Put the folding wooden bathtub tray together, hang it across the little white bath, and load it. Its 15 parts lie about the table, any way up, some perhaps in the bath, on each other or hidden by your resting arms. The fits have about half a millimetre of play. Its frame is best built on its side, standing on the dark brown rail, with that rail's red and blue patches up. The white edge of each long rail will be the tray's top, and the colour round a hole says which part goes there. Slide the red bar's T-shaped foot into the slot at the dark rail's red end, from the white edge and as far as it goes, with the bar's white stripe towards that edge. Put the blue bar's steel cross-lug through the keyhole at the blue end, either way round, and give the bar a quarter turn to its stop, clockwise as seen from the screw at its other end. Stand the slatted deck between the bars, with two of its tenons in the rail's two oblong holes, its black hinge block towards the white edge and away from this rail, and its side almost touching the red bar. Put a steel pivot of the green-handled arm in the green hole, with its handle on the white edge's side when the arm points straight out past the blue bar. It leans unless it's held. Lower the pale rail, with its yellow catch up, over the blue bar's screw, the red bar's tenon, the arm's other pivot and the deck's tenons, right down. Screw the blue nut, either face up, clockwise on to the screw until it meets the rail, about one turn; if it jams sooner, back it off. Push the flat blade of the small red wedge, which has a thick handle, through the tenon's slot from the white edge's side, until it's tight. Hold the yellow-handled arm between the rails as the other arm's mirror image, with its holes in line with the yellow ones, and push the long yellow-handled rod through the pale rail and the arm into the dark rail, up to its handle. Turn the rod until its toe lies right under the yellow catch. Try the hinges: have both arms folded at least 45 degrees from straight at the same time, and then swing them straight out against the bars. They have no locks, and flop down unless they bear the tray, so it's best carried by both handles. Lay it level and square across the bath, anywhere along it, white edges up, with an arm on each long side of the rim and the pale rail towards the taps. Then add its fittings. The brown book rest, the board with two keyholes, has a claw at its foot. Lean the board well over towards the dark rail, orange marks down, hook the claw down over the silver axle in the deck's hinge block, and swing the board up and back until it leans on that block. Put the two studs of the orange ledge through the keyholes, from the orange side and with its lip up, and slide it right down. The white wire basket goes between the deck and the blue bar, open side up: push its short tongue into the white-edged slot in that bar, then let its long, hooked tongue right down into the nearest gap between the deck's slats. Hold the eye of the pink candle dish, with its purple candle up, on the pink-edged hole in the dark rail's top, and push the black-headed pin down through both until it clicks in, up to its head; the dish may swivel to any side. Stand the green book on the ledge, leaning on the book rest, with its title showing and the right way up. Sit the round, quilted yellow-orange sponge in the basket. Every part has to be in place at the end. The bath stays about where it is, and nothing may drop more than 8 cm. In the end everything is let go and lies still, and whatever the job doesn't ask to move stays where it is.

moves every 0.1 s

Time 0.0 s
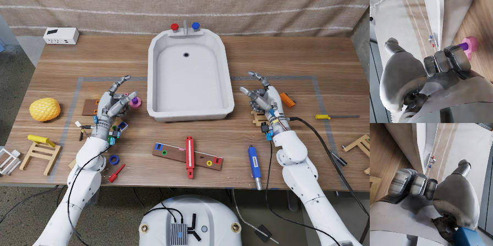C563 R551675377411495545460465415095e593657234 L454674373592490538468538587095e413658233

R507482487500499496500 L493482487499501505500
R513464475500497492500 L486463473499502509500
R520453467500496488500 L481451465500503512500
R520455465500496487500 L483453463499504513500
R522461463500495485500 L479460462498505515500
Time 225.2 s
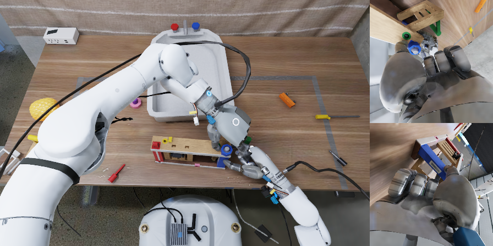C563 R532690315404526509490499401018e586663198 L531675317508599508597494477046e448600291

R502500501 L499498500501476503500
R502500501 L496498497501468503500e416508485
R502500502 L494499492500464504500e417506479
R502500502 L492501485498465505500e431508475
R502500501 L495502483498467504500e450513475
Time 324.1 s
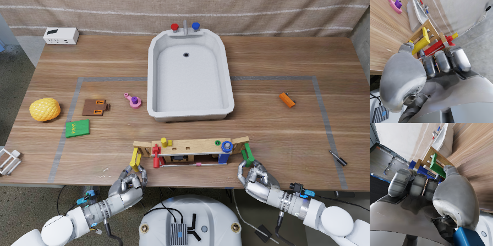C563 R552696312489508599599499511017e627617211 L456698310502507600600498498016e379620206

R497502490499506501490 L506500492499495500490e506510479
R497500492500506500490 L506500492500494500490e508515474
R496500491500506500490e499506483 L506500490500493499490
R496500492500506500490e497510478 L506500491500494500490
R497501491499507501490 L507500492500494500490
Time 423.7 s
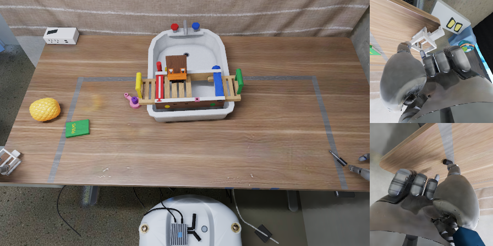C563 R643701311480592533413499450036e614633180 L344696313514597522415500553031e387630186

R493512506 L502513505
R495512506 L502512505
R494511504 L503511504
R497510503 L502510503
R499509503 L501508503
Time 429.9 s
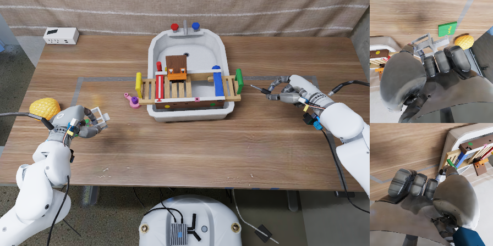C563 R570671364437576519454484413015e615639230 L429672337517597514439500579000e383629220

R477491517501495503490 L527489512502504500500e506508522
R477492517501495503490 L528491511501504500500
R473492520501495504490 L531492512500504500500
R467491522501493504490 L536488514501505500500
R476492517501495503490 L527490511501504500500
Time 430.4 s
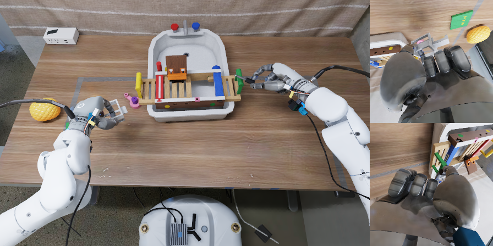C563 R556667375431571514464483408015e608640243 L445668342518597513445499583000e387631235

R477492517501495503490 L527491511501504500500e511508521
R473494519501494503490 L530492513501505500500e514511524
R468493522501494504490 L536494514500506500500
R477493517501496503490 L525495511501504501500
R477493517501495503490 L524493512501503500500
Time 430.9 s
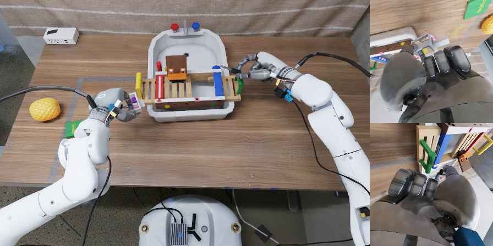C563 R544665383426567509473484405015e601640254 L459666347518598512451498587000e393634246

R473494519501494504490 L528494513500504500500e518510521
R468494522501493504490 L534493515501505500500e522512523
R476494517501495503490 L525496511501504500500
R489495509 L525497511500504500500
R498498503 L529495515500505501500
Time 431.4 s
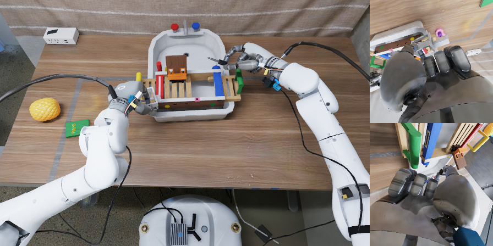C563 R534663390423563505481484403015e594638263 L473665352519598510458499591000e401637254

L535494517501506501500e526510519
L523495513501504500500e521513510
L523499512500504499500
L526500515500504500500
L533497517501506500500
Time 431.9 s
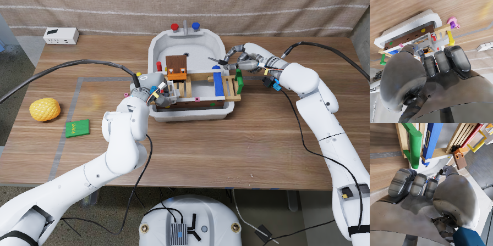C563 R534663390423563504481484403015e594638263 L488664357519598508467498594000e412640261

L523496513501504500500
L522498513500504500500e520505509
L527499516500505500500e524505511
L532500518500506500500
L520500514501504500500
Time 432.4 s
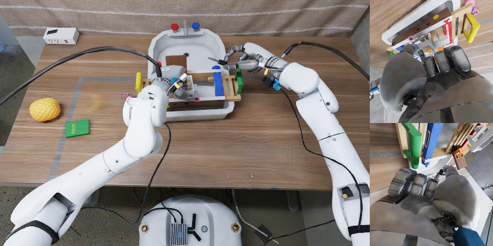C563 R534663390423563504481484403014e594638263 L502665363519598506476499597000e422641267

L521499514501504500500
L526502517500505500500
L531502518501506501500
L520500514501504501500
L514505511500503500500
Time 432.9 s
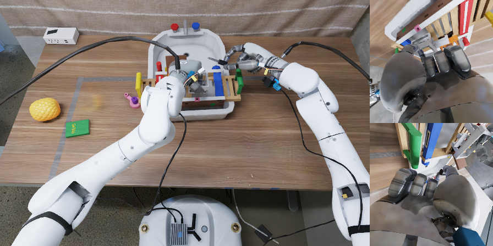C563 R534663390423563504481484403014e594638263 L513667369518598505484498599000e430640271

L511508511501502500500
L510510510500502500500
L509508508
L504506506
L502505504
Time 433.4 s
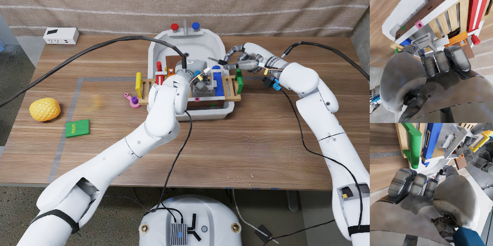C563 R534663390423563504481484403014e594638263 L517672373518598504487498599000e434640272

L500506502
L501507501
L501508501
L501508501
L500505501
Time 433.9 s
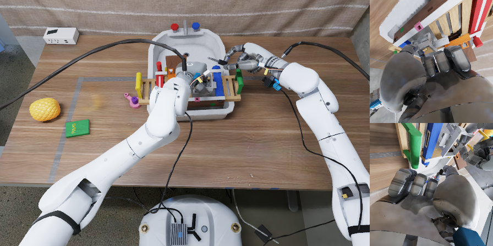C563 R534663390423563504481484403014e594638263 L517675373518598504487498599000e434641272

hold
hold
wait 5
L499501501504499500500
L498504501507497500500
L498507499506497500500
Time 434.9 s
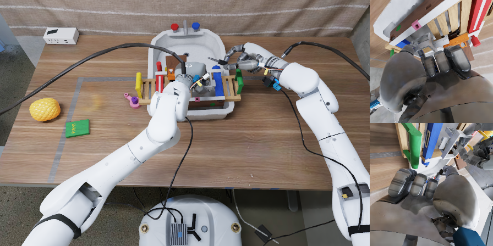C563 R534663390423563504481484403014e594638263 L517676374518598511484492598000e434643270

L499509498504498500500
L499507500503499500500
L499507501
L499507502
L499507502
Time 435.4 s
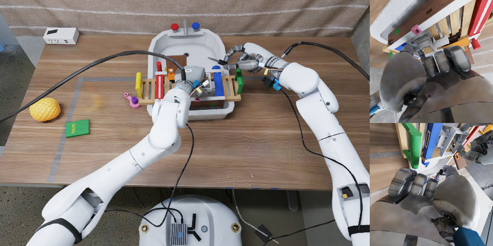C563 R534663390423563504481484403014e594638263 L516679375519597515483489598000e435645268

L499507502
L499506502
L499506502
L499505503
L499504502
